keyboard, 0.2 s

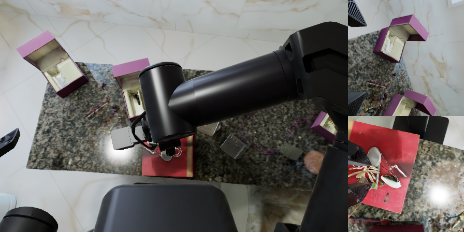R -18 689 119, 0 100 0, -22 0 98, 30. L -434 558 161, 38 58 72, 88 2 -48, 103. Camera 742, 0 96 29, 100 0 0

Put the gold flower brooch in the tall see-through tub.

R> a1 r11 x30
